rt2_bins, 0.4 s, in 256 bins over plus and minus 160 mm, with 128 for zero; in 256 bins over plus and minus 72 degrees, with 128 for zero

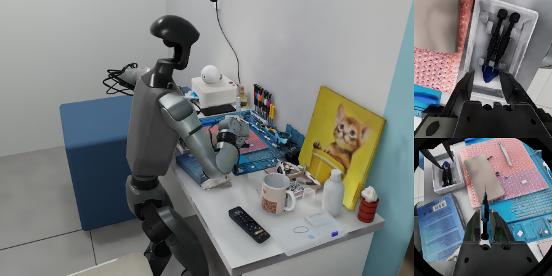R 219 -7 64, 8 69 -72, 97 -23 -11, 14. L 125 208 18, 9 -32 -94, -96 -28 0, 45. Camera -248 -1051 739, 30 82 -49, 94 -35 0

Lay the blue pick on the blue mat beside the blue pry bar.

0 128 128 128 128 128 128 255 128 127 125 131 129 123 106
